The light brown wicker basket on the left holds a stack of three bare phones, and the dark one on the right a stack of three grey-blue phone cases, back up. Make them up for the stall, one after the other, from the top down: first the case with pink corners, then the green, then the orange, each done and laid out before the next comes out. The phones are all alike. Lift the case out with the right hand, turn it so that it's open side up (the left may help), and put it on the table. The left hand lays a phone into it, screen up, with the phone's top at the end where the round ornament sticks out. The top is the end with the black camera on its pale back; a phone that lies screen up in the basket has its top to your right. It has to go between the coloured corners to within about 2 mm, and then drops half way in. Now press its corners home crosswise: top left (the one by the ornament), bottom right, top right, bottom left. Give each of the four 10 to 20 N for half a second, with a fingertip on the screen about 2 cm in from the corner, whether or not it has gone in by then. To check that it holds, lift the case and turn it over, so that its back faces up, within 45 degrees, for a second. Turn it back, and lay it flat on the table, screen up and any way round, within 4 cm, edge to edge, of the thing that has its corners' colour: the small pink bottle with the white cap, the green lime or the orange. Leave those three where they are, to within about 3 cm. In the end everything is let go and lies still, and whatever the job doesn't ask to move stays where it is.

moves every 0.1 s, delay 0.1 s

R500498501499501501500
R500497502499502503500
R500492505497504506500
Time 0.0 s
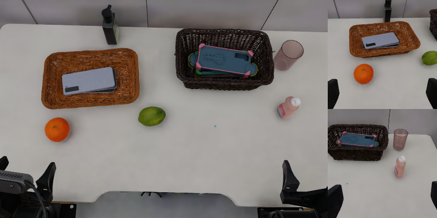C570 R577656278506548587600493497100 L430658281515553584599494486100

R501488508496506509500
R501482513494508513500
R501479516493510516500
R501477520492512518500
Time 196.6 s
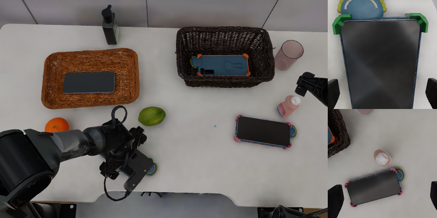C570 R597670323509595530590505457098 L474721295498600500440499420099

L499512499
L499509500
L498507500
L498505499
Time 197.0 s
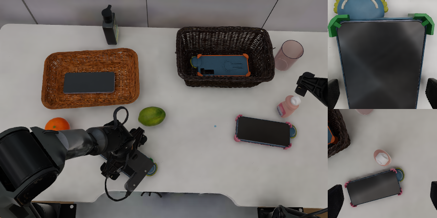C570 R597670323509595530590505457098 L474723295498600500440499420099

L498505499
L498505499
L498505499
L498504499
L499502500
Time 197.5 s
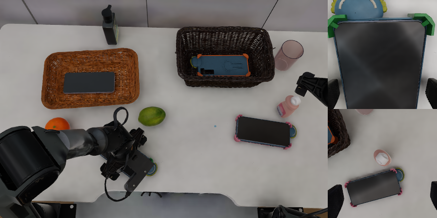C570 R597670323509595530590505457098 L474724294498600500440499420099

hold
hold
hold
L500500500500500500460
L500500500500500500460
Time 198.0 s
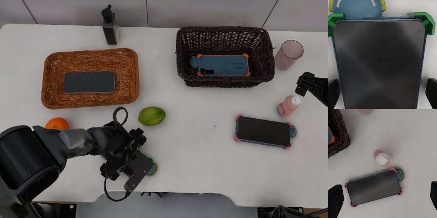C570 R597670323509595530590505457098 L473724294498600500440499420085

L500500500500500500460
L500500500500500500460
L500500500500500500460
L500500500500500500460
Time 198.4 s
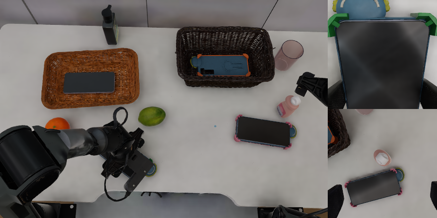C570 R597670323509595530590505457098 L473725294499600500440499420079

L500495500
L500489500
L504480503502500498490
L509471507504500496490
L517465514508501491490
L524463519512501487490
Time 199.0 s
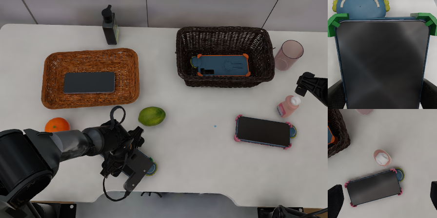C570 R597670323509595530590505457098 L475719296502600502440503420079

L530464524515501484490
L535465527517501481490
L539463529518501479490
L539460528519502479490
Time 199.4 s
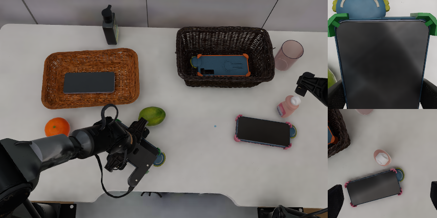C570 R597670323509595530590505457098 L483710302518597516442524422079

L538456526519502479490
L537453524519502479490
L535450522519502478490
L533447521519502478490
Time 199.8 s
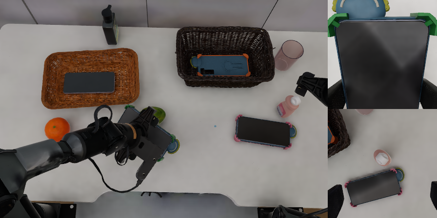C570 R597670323509595530590505457098 L493700309537587531448547429079

L531443519520502477490
L530439518520502477490
L529435516520501477490
L527432515520501476490
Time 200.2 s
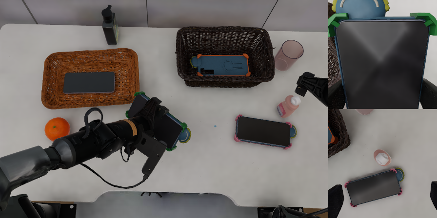C570 R597670323509595530590505457098 L500686313554572544459568440079

L523429512520501476490
L521426510520502475490
L518423506520502476490
L516421503520502475490
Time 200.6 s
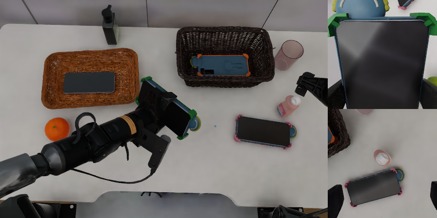C570 R597670323509595530590505457098 L506670316567551554474584453079

L512419500520502475490
L509417498520502474490
L505416495520502474490
L503415492520502474490
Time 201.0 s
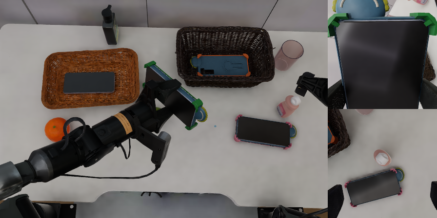C570 R597670323509595530590505457098 L508652317576526559493594468079

L499414489520502474490
L495414486520502474490
L490414483520502473490
L486414480520502473490
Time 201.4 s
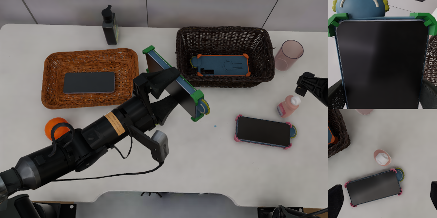C570 R597670323509595530590505457098 L508632315580499560514598483079

L481415477520502473490
L477417475520502473490
L473419472520502473490
L470421469520502473490
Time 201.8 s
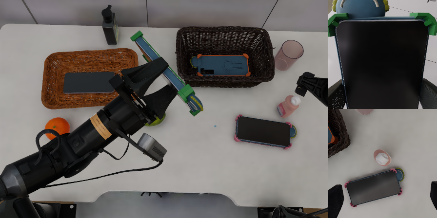C570 R597670323509595530590505457098 L503613310577471557536593499079

L467423466520502473490
L463426464520502473490
L459430463520502473490
L455433461519502473490
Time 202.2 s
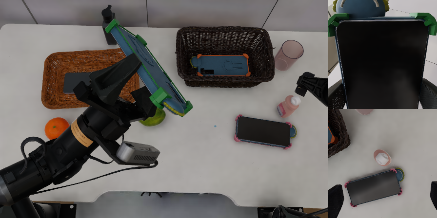C570 R597670323509595530590505457098 L494595302568445549556582513079

L457441462518502475490
L459447464516503477490
L466459471513502482490
L473468476510502486490
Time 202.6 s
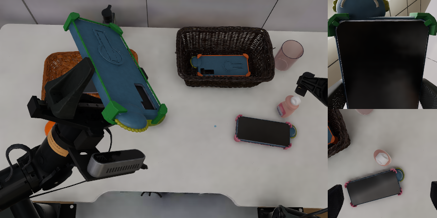C570 R597670323509595530590505457098 L484582294555426540572566523079

L481476482507502490490
L486482486505502493490
L489484488504502494490
L490485489504502494490
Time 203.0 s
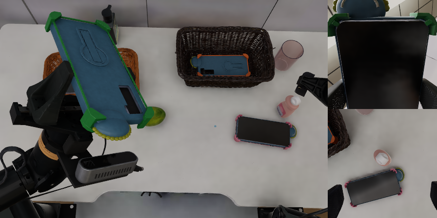C570 R597670323509595530590505457098 L481579293552423538574562525079

L490486489504502494490
L490485489504502494490
L491487490503502495490
L494490493503501496490
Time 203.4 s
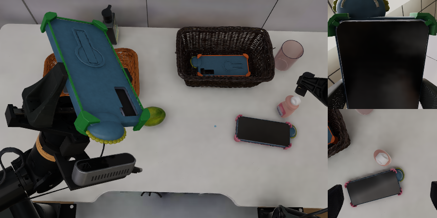C570 R597670323509595530590505457098 L480577291550421536576560525079

L497493496
L499497498
hold
hold
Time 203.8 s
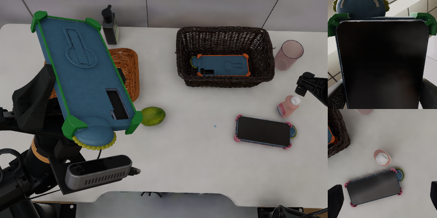C570 R597670323509595530590505457098 L479575290548419534578557526079

L502501501
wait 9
L504502503498500502490
L509504506497500504490
L521509514494501508490
L531515521491501512490
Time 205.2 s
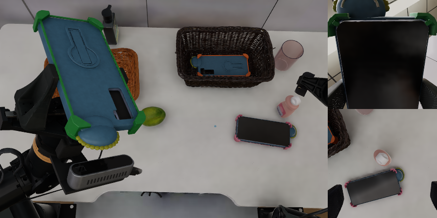C570 R597670323509595530590505457098 L481575291550420535577559525080

L528515519492501511490
L530518519492501512490
L532519520491501512490
L535520522490501513490
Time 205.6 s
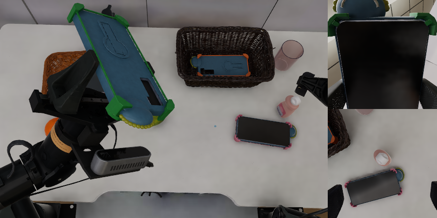C570 R597670323509595530590505457098 L491581297559431541569570520079

L525516515493501510490
L524518515493501510490
L526519516492501511490
L531522519491501513490
